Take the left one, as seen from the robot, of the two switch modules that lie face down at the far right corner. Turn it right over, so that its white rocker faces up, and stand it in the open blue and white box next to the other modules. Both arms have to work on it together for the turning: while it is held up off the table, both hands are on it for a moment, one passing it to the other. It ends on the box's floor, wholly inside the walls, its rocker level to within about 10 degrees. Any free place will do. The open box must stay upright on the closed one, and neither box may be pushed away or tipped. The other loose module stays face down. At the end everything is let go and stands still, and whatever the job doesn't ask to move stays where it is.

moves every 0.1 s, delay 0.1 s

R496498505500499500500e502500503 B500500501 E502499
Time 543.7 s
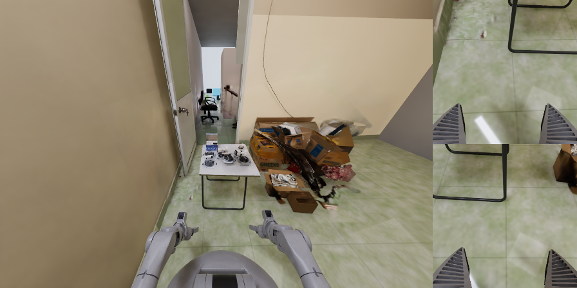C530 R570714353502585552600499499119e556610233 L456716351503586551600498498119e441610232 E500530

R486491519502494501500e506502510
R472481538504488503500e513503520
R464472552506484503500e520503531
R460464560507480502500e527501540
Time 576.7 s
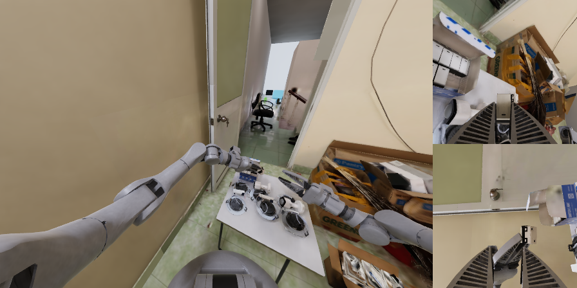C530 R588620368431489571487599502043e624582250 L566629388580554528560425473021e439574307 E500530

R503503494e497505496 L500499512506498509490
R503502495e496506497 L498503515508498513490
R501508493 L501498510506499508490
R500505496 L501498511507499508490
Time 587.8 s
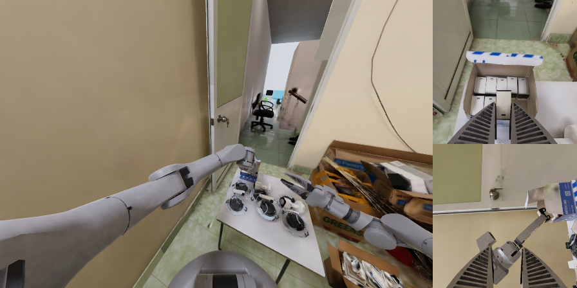C530 R590621365430490571487599502044e619587248 L559646406529575560591497459020e464562313 E500530

L498498503
L499498503
L500498503501500500490
L499498502
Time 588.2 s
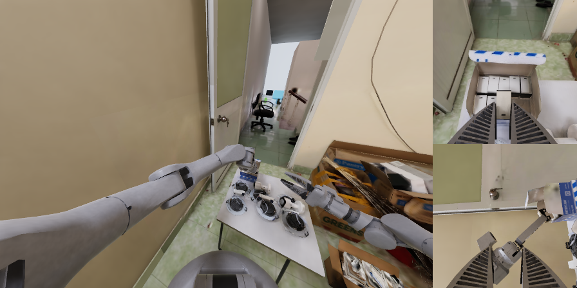C530 R590621365430490571487599502044e619587248 L558646407528575560591498459020e464562313 E500530

L499498502501500501490
L499499503
L500499502
L502498502
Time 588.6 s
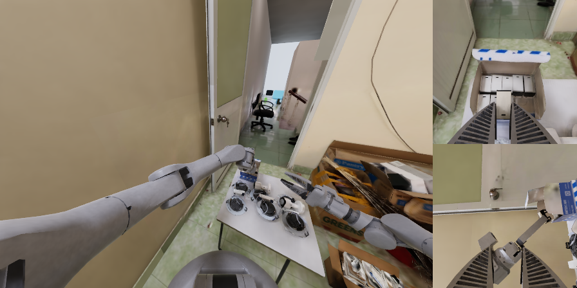C530 R590621365430490571487599502044e619587248 L556647407527575561592500460020e464562313 E500530

L502499502
L501499502
L501499502
L501499502501500499514
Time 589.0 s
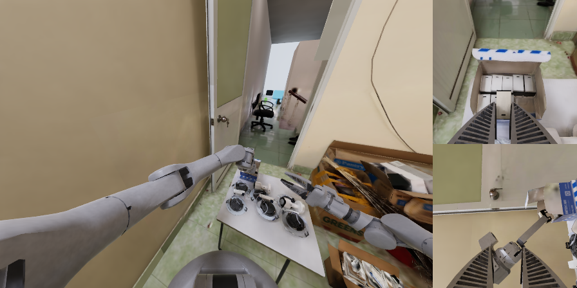C530 R590621365430490571487599502044e619587248 L556647407527575561591500459020e464562313 E500530

L502498502501500499510
L503498502501500499507
L503497502
L503497502
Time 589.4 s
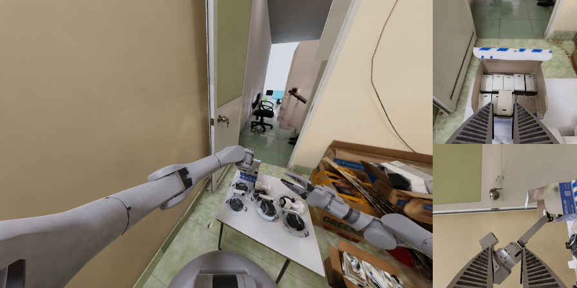C530 R590621365430490571487599502044e619587248 L556647407527574561591500459029e463563313 E500530

L502498502
L501499501
hold
hold
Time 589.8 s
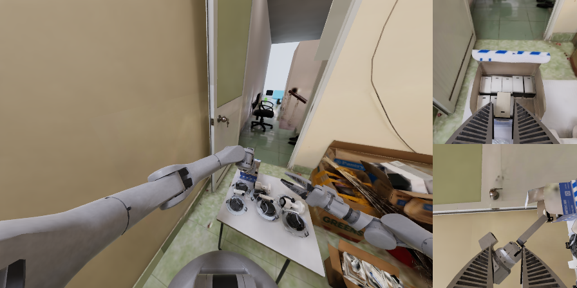C530 R590621365430490571487599502044e619587248 L557647408528574561591500459029e463563313 E500530

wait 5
L500503502
L500505503500502500500
L501505502
L499502503
L499501502500500500480
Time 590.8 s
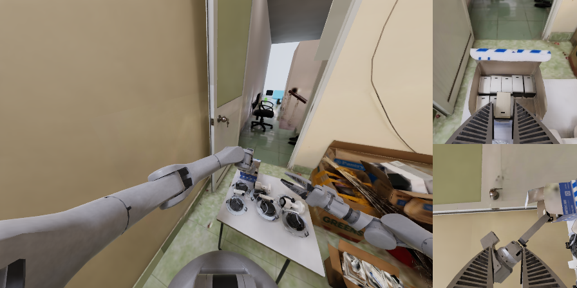C530 R590621365430490571487599502044e619587248 L557648408529574561591499458029e463562313 E500530

L500500501500500500480
L500500500500500500489
L500501500500500500489
L500501500500500500489
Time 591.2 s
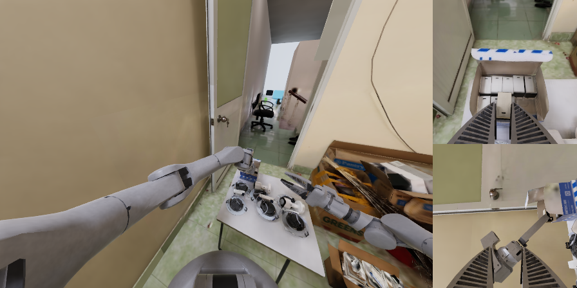C530 R590621365430490571487599502044e619587248 L556648409529574561591500458021e463562313 E500530

L501498500
L500496500
L504494499500500498490
L508494498500500496490
L509498497500500495490
L509501496500500495490
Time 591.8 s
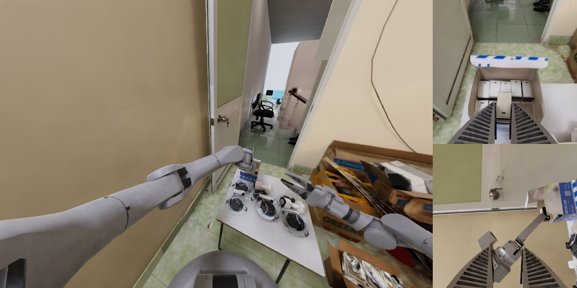C530 R590621365430490571487599502044e619587248 L558645409531572562591498458021e462563313 E500530

L508502496500500495490
L507501498500500496490
L506501499500500496490
L505501499500500497490
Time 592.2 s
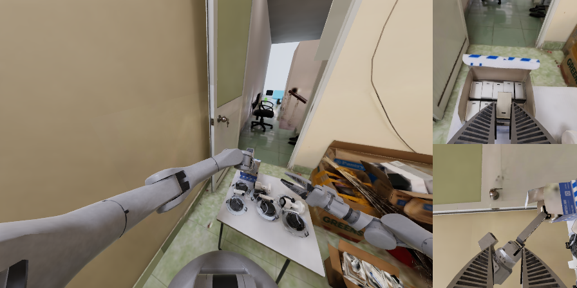C530 R590621365430490571487599502044e619587248 L561646408535570562590492458021e461565312 E500530

L504501498500499497490
L505500498
L504501499500500498490
L504501499500500498490
